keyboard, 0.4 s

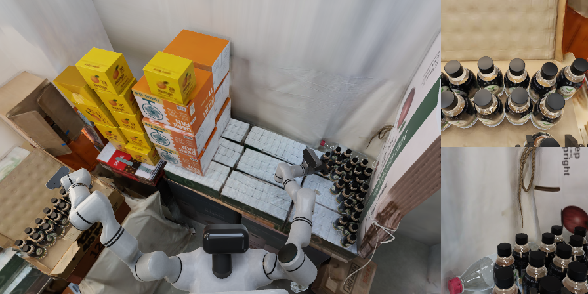R 526 1219 656, 86 39 34, 37 0 -93, 34. L -639 1127 469, -35 91 22, 48 -3 88, 45. Camera 1303, -2 84 54, 100 2 0

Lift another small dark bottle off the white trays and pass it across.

R> r9 s1 x34 L> r6 s1
